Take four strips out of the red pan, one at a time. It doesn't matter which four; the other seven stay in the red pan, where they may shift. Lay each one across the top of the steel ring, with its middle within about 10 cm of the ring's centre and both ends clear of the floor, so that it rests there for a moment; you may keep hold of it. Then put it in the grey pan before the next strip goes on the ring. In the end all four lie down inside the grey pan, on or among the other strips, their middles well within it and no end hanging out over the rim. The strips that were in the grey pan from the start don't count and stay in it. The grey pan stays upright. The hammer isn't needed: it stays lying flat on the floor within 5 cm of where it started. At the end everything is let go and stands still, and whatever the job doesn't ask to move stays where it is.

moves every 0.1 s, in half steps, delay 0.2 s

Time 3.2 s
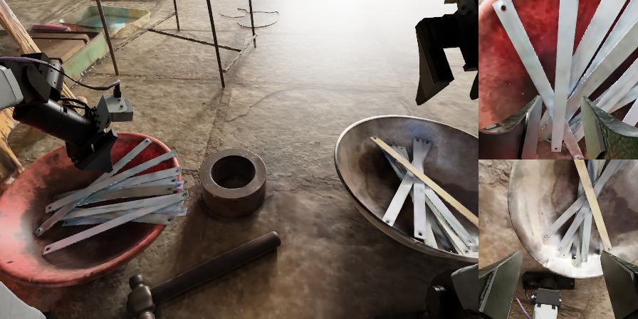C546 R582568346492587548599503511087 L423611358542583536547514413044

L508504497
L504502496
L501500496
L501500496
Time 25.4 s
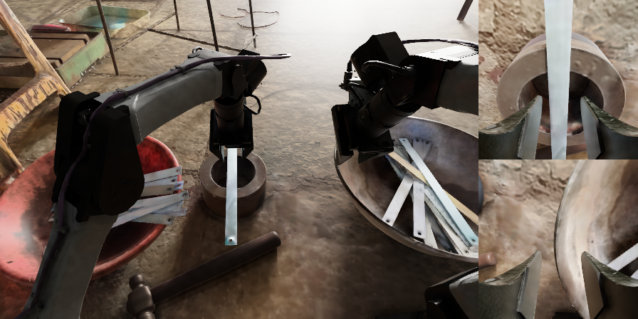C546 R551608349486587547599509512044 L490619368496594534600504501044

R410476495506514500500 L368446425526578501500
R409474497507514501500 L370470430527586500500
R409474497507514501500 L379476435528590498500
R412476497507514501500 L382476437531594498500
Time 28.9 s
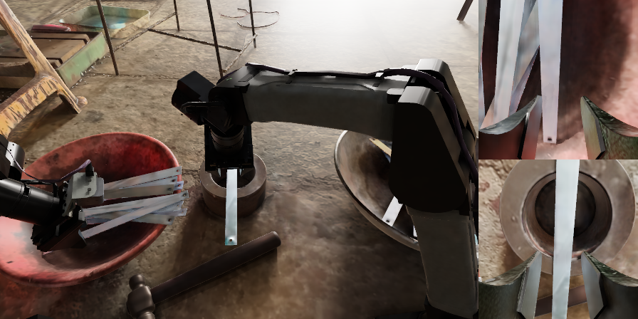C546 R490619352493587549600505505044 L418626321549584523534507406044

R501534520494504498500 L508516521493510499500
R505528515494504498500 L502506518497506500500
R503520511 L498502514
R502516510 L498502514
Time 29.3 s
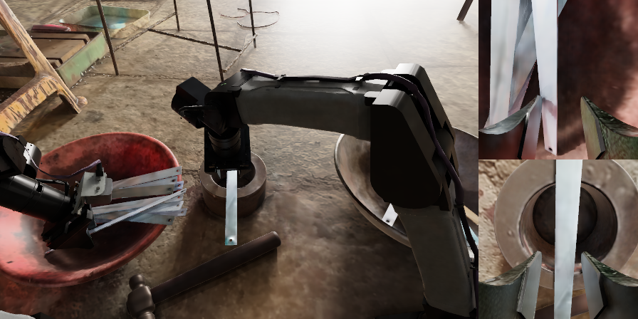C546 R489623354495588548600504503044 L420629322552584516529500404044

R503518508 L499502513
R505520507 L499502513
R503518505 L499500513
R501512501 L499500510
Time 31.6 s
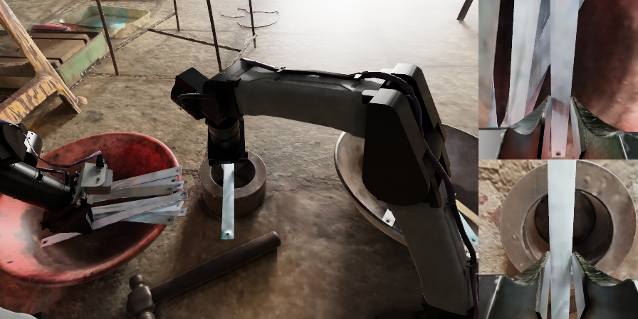C546 R489618357495588547600505502023 L419625327549586516526503404021

R682472482494498492490 L536416484487474523490
R682464491 L545430489486462522490
R662454502509492508490 L562450499487444515490
R645456509513490512490 L573460514489432512490
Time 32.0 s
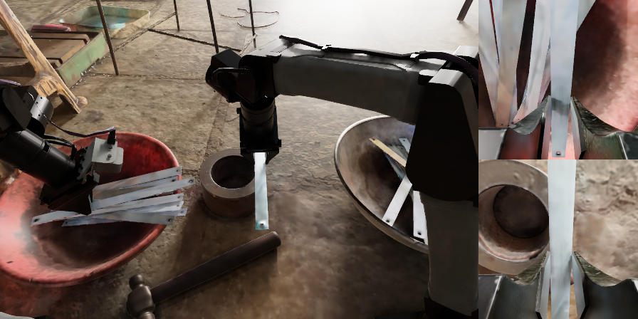C546 R511613355503591541600498497023 L424612329538591515527504404021

R641466510513488512490 L585470528493420507490
R645474509512486511490 L593476548502412504490
R646476507512484508490 L599486564504404501490
R645474509513482506490 L603492570507400501490
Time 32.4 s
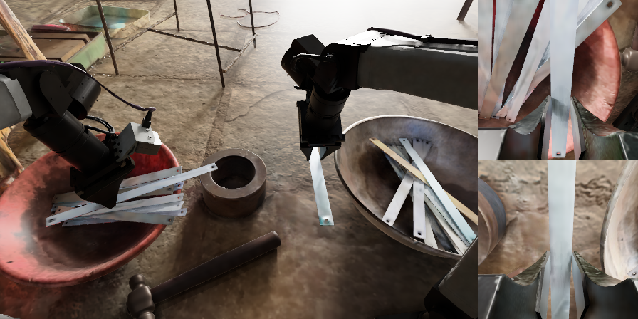C546 R543610355503591541600500493023 L440607330527595515551500414021

R645474509513480506490 L608492577510400501490
R645478509513478503490 L609488579511400499490
R645482506513478503490 L605488580513400498490
R643484507513476503490 L601490576514402499490
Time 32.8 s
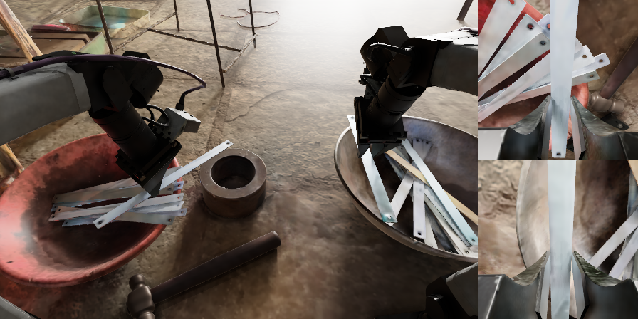C546 R568609355502591541599502490023 L456608336517596521577501436021

R628500507514476502490 L592496571514408499490
R615516512516476501490 L586500563511414499490
R572552516514474499490 L572508551508424500490
R541582517513476501490 L564516546507434501490
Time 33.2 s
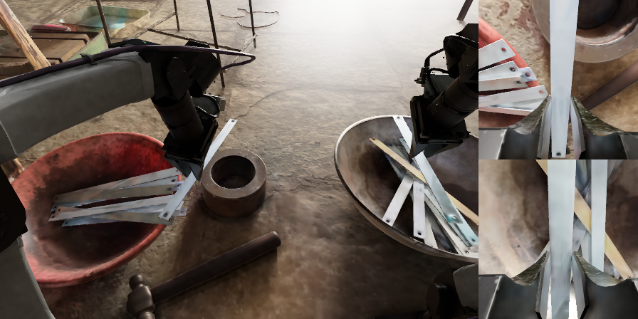C546 R594609354502591541599503489023 L475608346506596528595503470021

R514584520510478501490 L553526539506454502490
R506564527514482499490 L550532537506468502490
R505538534520486499490 L539532532507480504490
R506528532520490499490 L529528528507486504490
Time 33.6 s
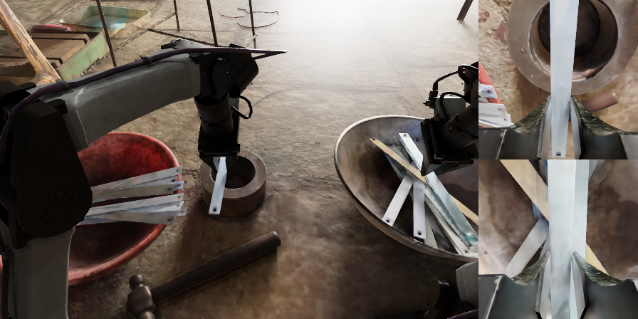C546 R602623351498592538600505495023 L488612352499595530600502495021

R503516527517492499490 L511512523509488502490
R500506524514492499490 L504500522510490501490
R498504520511494499490 L497492521510492501490
R498502517511494499490 L496492520510492501490
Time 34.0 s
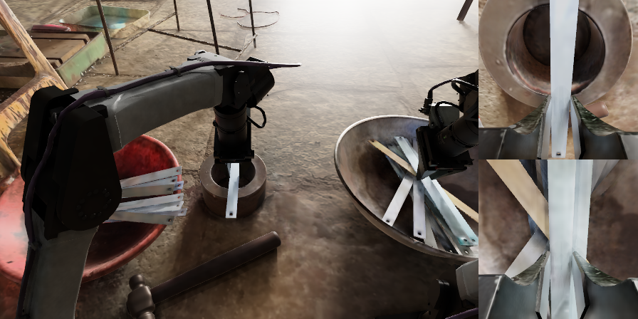C546 R603627353498591542600504497023 L492618353497596528600504499021

R498502514510494501490 L496492520510492501490
R497502513508494500490 L497492519510492501490
R497502513508494500490 L498492517508494500490
R498502511507494501490 L499492516507496498490
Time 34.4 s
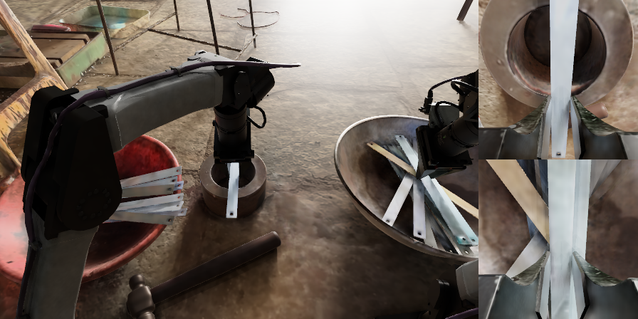C546 R603628354498590543600504497023 L492618354496596529600504501021

R498502511507494501490 L501492514507498498490
R498502511507494501490 L503492511
R496502510507494501490 L502494507
R496502510507494501490 L502496504
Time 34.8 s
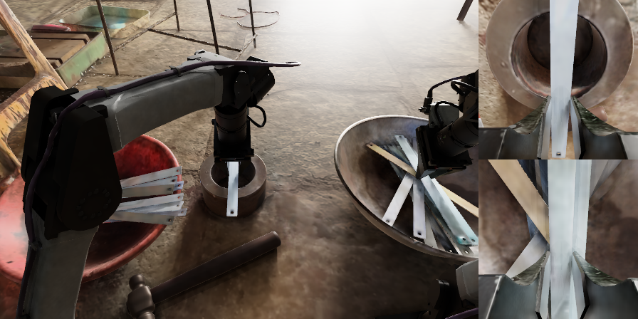C546 R603628354498590543600504497023 L492618355494595531600505502021

R498502511507494501490
R498502511507494501490
R496502510507494501490
R496502510507496501490
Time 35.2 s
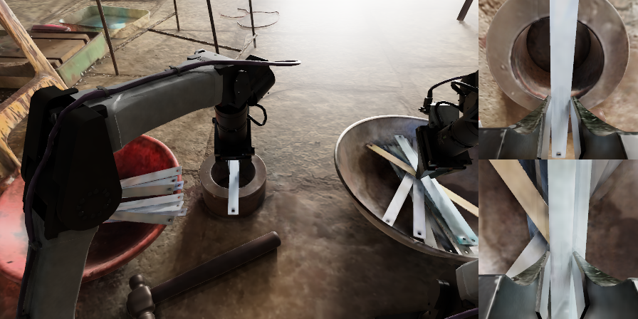C546 R603628354498590543600504498023 L492617356495595532600504503021

R496502510507496501490
R496502510507496501490
R498502509506496500490
R498502509504496501490
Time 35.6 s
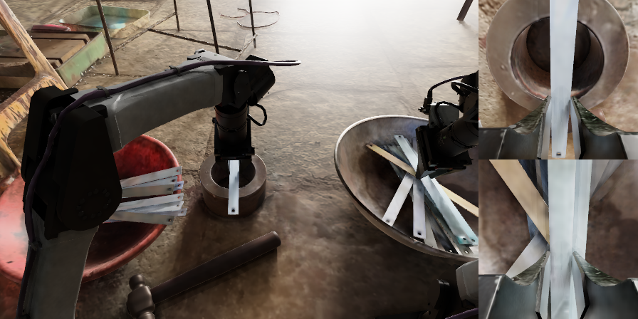C546 R603628354498590544600504498023 L492617356495595532600504503021

R496502510504496501490
R496502510504496501517
R498504509504496501517
R498506509504496501514
R500508503
R496492496
R492478491
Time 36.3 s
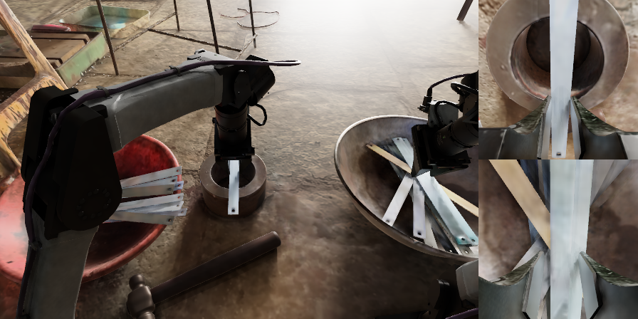C546 R603628356497588547600504500038 L492617356495595532600504503021

R486458485
R481440483
R472414480 L496512499
R463392481 L493528502
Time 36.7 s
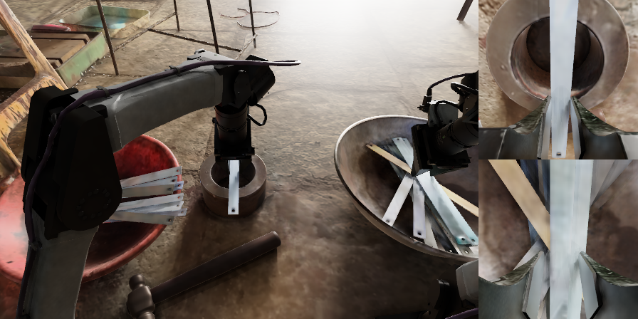C546 R603627356496589546600504500038 L492617356495595532600504503021

R442392481501502501505 L492536500
R429406474499504501506 L493534499
R416428468496506502505 L497524503
R412438470494508500500 L499522504
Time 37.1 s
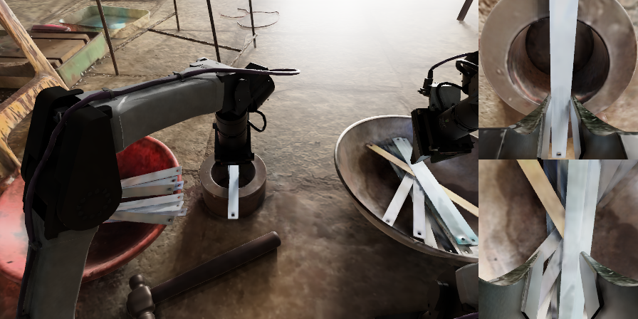C546 R595615357494587549600505504043 L492622355494595531600505503021

R413448474496510499500 L497514503501500499517
R414454480499512499500 L494512500500500500517
R415460484500514497500 L494512500500500500515
R417462485501514499500 L491514498
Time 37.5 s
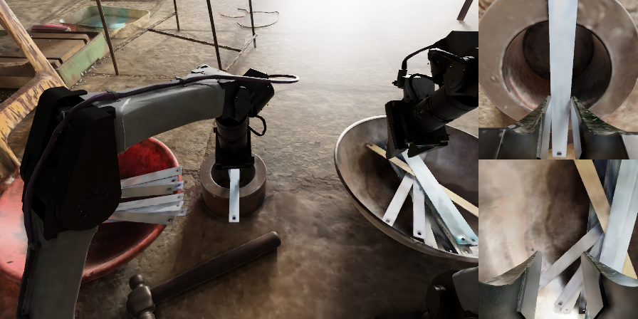C546 R581611356490588547599507508044 L492624356495594533600504503029

R419460489504514498500 L487486494
R420460493504516498500 L481458491
R420462496504516498500 L455416484
R421466499503516497500 L428380479
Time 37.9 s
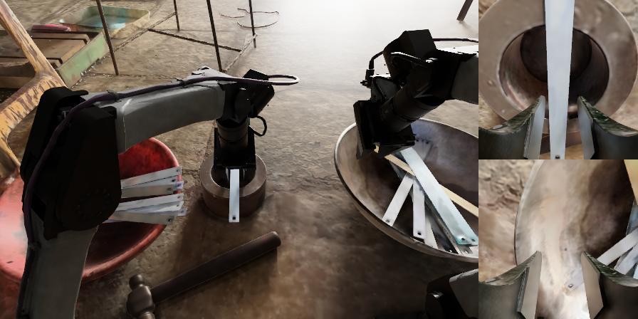C546 R564610355488588547599509510044 L493624357496594534600503503037

R422476497501516496500 L413392471501530501500
R422480497500516494500 L412422467506558502500
R425478497500516494500 L402470453506584505500
R425474500501516496500 L400504453506598508500
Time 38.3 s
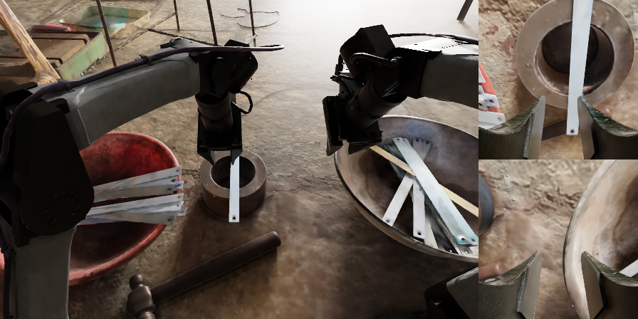C546 R545607355486586548599510511044 L481606356499592539600503496037

R426474501503514497500 L397514462510606504500
R425476500502514494500 L399508475517610499500
R425478500502514494500 L404500476521614495500
R423478499502514494500 L408500474521618495500
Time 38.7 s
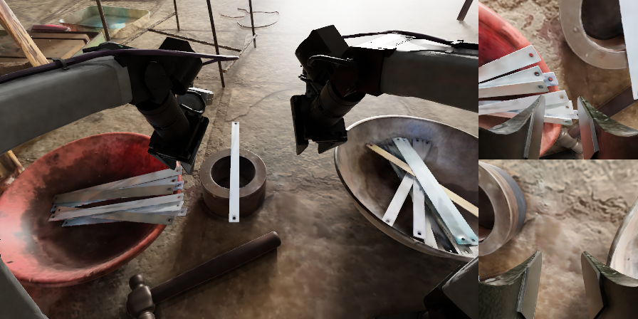C546 R531606356484586549599512512044 L463607348509592538592507461037

R426482499502514494500 L413502471521620495500
R429484498504512493500 L419508468519622493500
R431488500504512493500 L435514461517622493500
R435492498504512493500 L454518456514622494500
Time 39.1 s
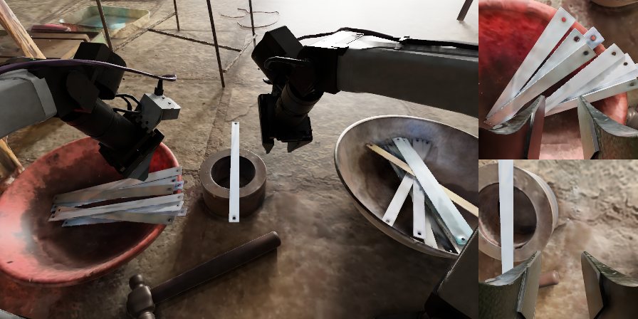C546 R512606357482585549598513512044 L441605346529587539559515421037

R443496498502512491500 L456532447507594493500
R452500497502514491500 L444544445499566489500
R464500498502514491500 L455554449492540488500
R473500497502512491500 L470560455488528487500
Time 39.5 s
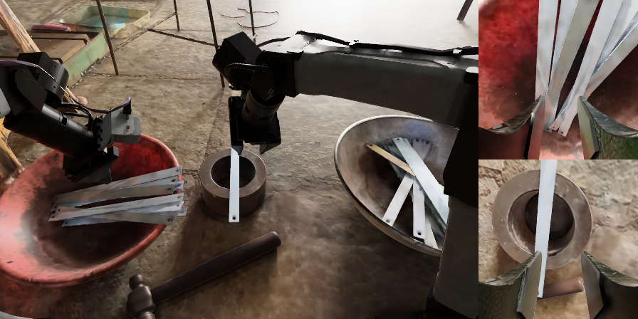C546 R498608357482585550598514513044 L426606343541585532521525406037

R483498498504512490500 L504550463486522485500
R486496498504510490500 L519538469488516484500
R498494496504510490500 L524526473488510484500
R508490497504510490500 L524524473486506482500
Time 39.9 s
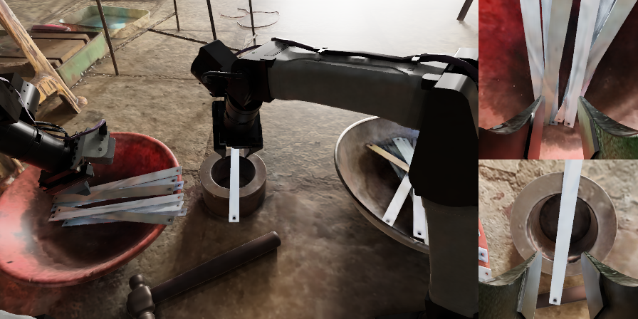C546 R492610358482585550598514512044 L419610341542586529513526404037

R517486496504510490500 L524522476486504482500
R518486498504510490500 L523522475486504482500
R518486498504508490500 L521520476486504485500
R515486498504508490500 L516514482488502489500
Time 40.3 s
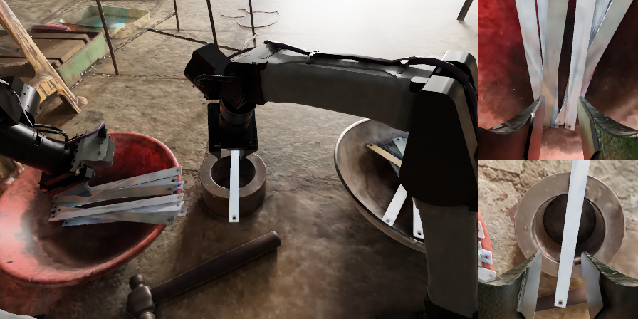C546 R490611357482585550598514511044 L421611340545585527511524404037

R514488496502506491500 L511506488493500493500
R512494495501504493500 L505502494
R511502497498502493500
R508504497
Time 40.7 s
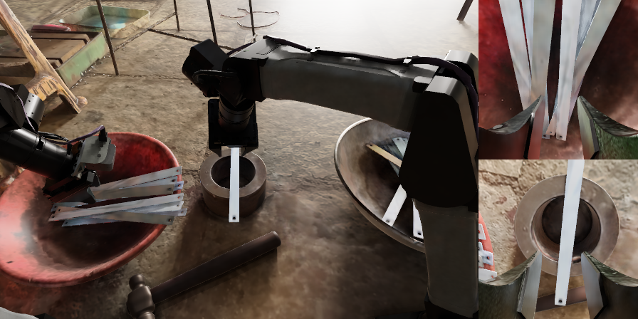C546 R491609358485584552599512508044 L423613338550584522511520403037

hold
hold
hold
hold
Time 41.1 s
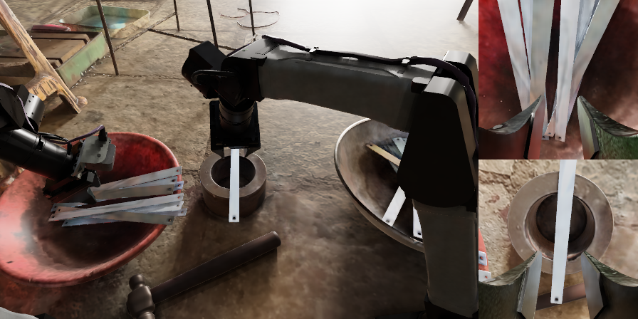C546 R493609357489585551599509507044 L423613337550584522511519402037

R498520509499504499500 L504520504493504499500
R497542519496506496500 L510538506486506498500
R497562527493510493500 L516552509481510497500
R499570531490510494500 L519554512481512497500
R500556530493510496500 L521540513487512499500
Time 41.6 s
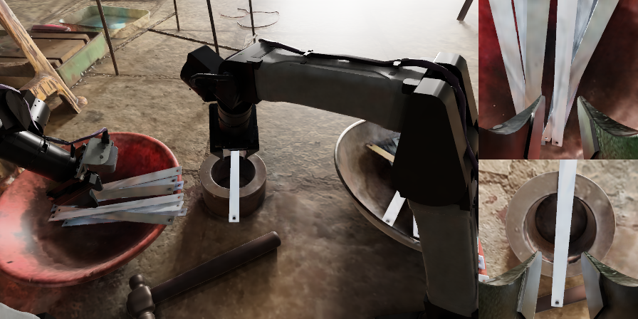C546 R492612358490586550600507506044 L423617337551584517511513401037

R505540531496510499500 L518528516493512499500
R506528529497508500500 L517518517497512500500
R503524530499506499500 L517516520499512501500
R503516521 L514508520501510501500
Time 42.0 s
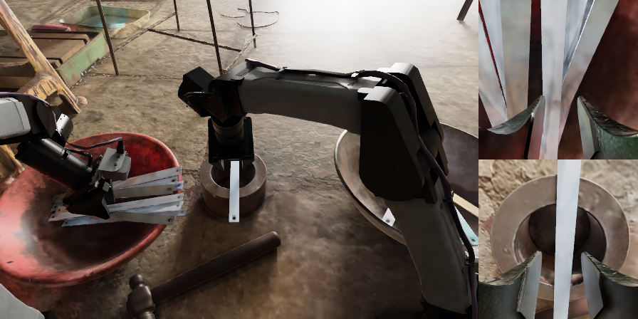C546 R491623360496589546600503503044 L427626336554584503507499400037

R505510515 L511508518501510501500
R509504511 L509508516503508500500
R509500511 L509506516504508501500
R509500511 L509508516504508501500
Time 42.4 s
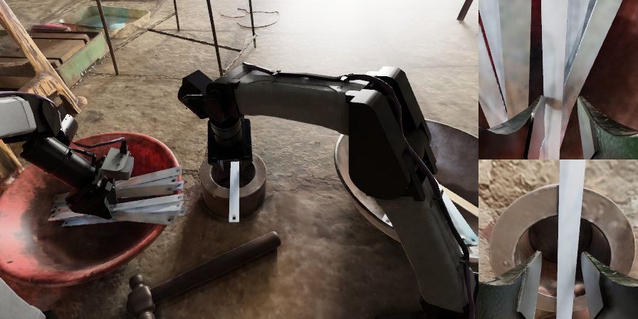C546 R491625362497589546600502502044 L427626336554584502506498400037

R508500509 L509508516504508501500
R505500507 L511506515504508501500
L508506515504506501500
L508506515506506500500
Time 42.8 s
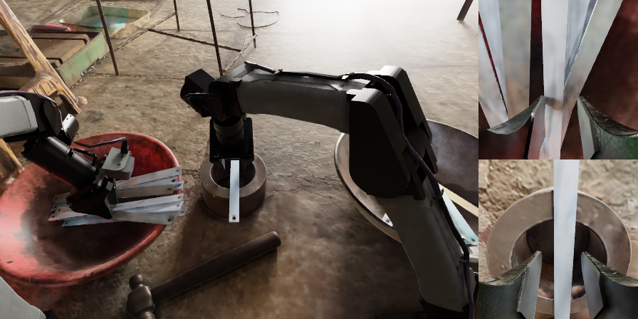C546 R492625363498589546600502501044 L427626336554584501505498400037

L508506515506506500500
L508506515506506500500
L508506515506506500500
L508506515506506500500
L508506515506506500500
L508494515506506500500
L509482514506506500500
L509482514506506500500
L506484514504506498500
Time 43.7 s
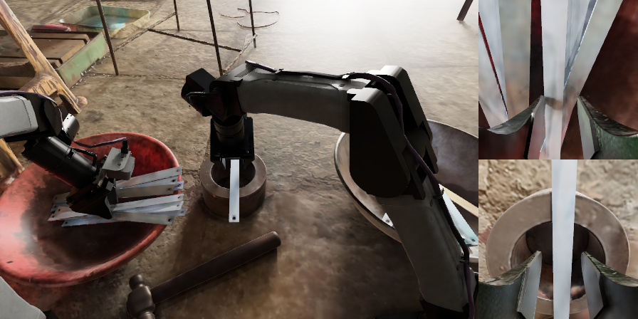C546 R492625363498589546600502501044 L427626336554584501505498400037

L502484513
L502484510
L502484507
L500484506
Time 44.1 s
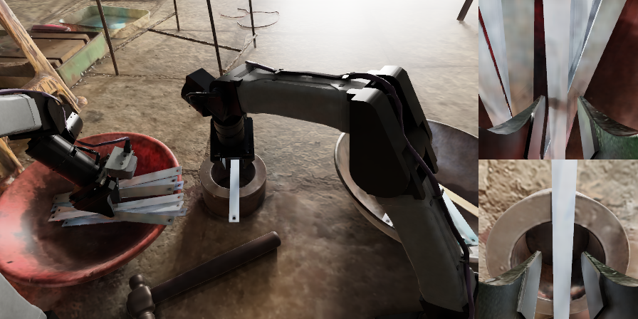C546 R492625363498589546600502501044 L428626337554584500503499400037

L500486506
L500490503
L500494500
hold
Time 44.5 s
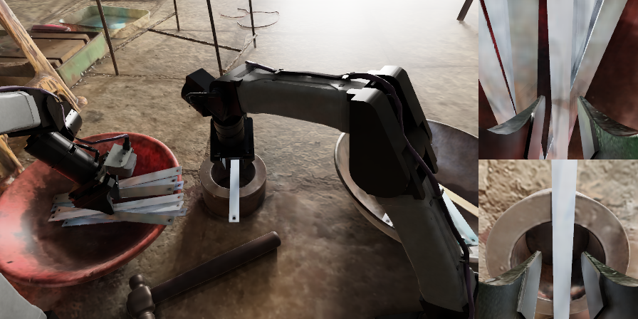C546 R492625363498589546600502501044 L428625338554584501502500400037

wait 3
L499504501
L499512501
L499516501
L499522501
L499522501
L499522501
L500520500
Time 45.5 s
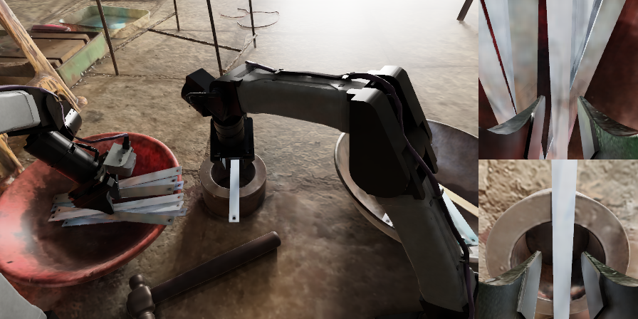C546 R492625363498589546600502501044 L428625338555584501502500400037

L499520499
L499518499
L499512501
L499508501
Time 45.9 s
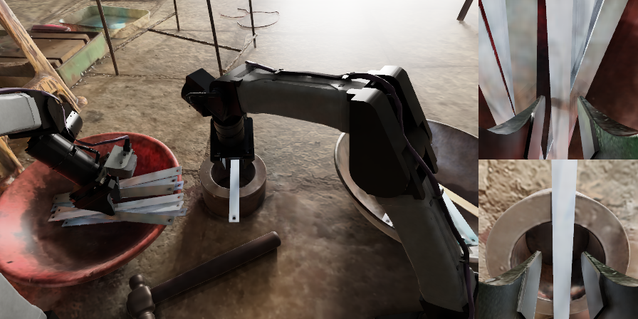C546 R492625363498589546600502501044 L428626338555584501502500400037

L499506501
L499506501
L500506500
L500506500
L500506500
L499504501
L500504500
L500504500
L500504500
L499504501
R499502499499500501460 L499506501500500503464
R500502500499500501460 L499506501500500503464
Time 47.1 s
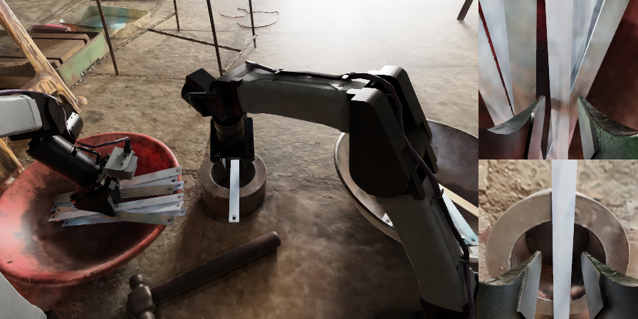C546 R492625363498589546600502501044 L428627338555584501502500400037

R499504499499500501473 L499506507503500503480
R499502499499500501480 L499506510504500501480
R499502499500500500480 L499506510503500503480
R499502499499500501480 L499506510
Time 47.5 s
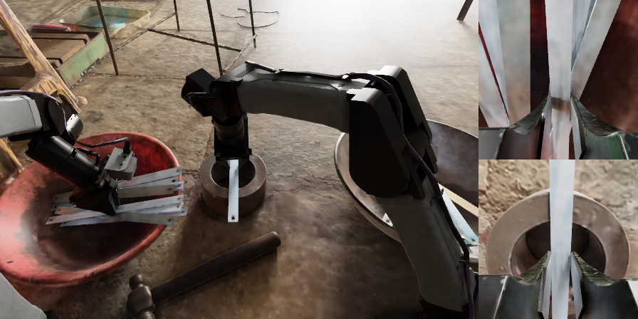C546 R492625363498589546600502501021 L428627337555584499502497400021

R500478500 L499484510
R500452500 L499462510
R510412498 L499432510505500510490
R526384491 L499402513507500519490
R584408478494500495490 L509384508504494528490
R636444468490500491490 L517376496500486533490
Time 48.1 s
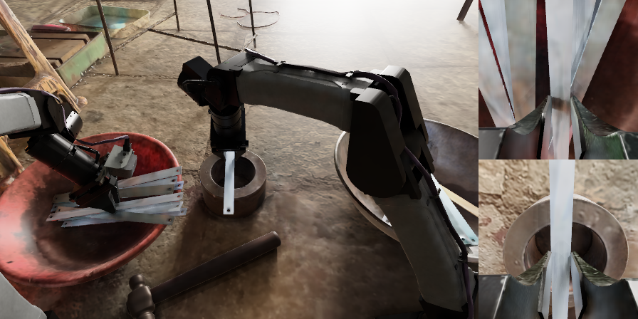C546 R489614366494587548600507501021 L429624340553585501501501400021

R682474458488500489490 L531388493497468530490
R684462468 L538400494496450526490
R667452478507496507490 L550420501496432520490
R649452483512492511490 L556432512497420516490
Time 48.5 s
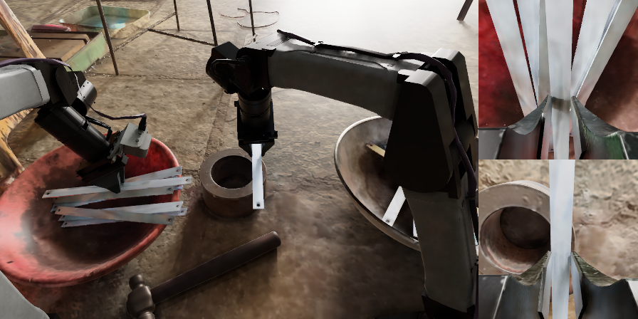C546 R514613360503592540600498497021 L435613343543590504507501400021

R644462483512490511490 L565440529505410512490
R645472482509488508490 L571440547510402509490
R649478480507488507490 L577444555513398509490
R649478480509488505490 L580444563516396506490
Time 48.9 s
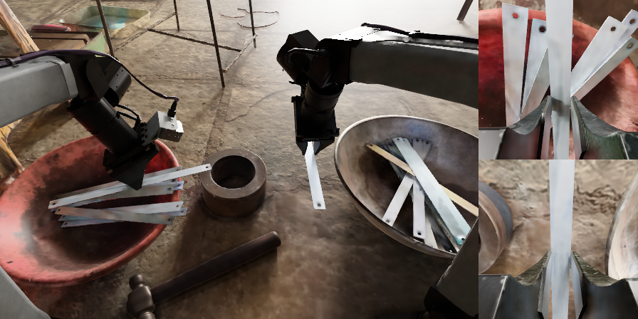C546 R537609358502591541600501495021 L446612343535593508535495406021

R647480476509486505490 L580454566514396505490
R645482476509484505490 L578462566513394503490
R643486475507482504490 L573462565514394505490
R640488475509480502490 L572460564516394503490
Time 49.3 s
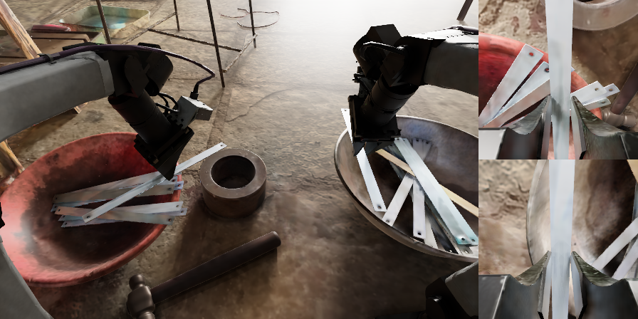C546 R565608355502591542600502492021 L460610348524595520570498429021

R623510476509480502490 L569460561517398505490
R606526477509478502490 L563462556516402503490
R564554485509478502490 L555472546514412505490
R531572495511478502490 L549478538512422505490
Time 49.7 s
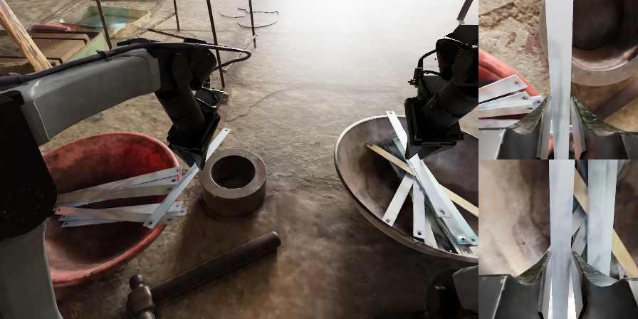C546 R591610352502591541599503490021 L475611356511595529594500465021

R507568504511482502490 L549492533510444506490
R498556511511486502490 L550500534512462505490
R500538518514490502490 L537502528512476505490
R501534517513492501490 L528496525512484505490
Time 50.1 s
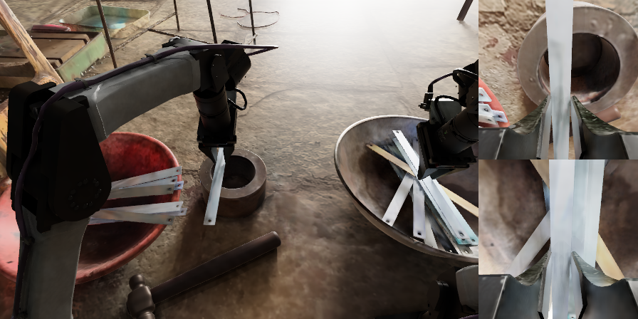C546 R598623348498592540600503497021 L488616362500595531600502495021

R499524510511494502490 L511478523513486503490
R496512507509496502490 L501462523516488503490
R495504506509496502490 L495454517516490503490
R495500503506496502490 L494452516516492503490
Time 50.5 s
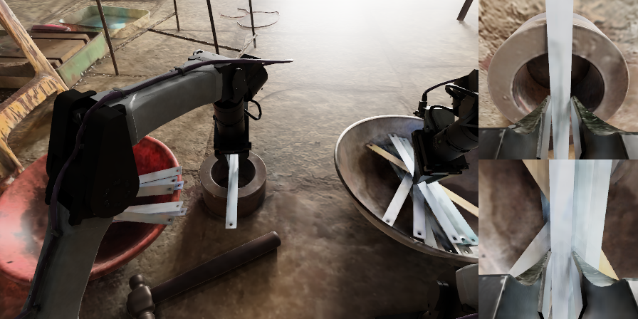C546 R598627350498591542600503498021 L492622363498596529600502499021

R494502500506496502490 L494452516516492503490
R493502499504496504490 L494452516516494503490
R493500499504496504490 L495456512514494502490
R496498499 L495468506509496502490
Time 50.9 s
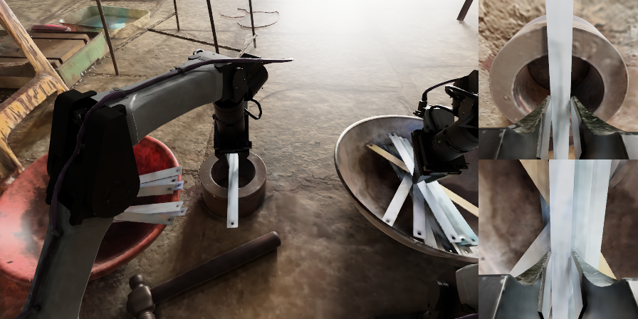C546 R598627350498590543600503498021 L492620365497595532600503501021

R496500499 L496474502
R496500499 L499476501
R496500499 L500484500
L500490497
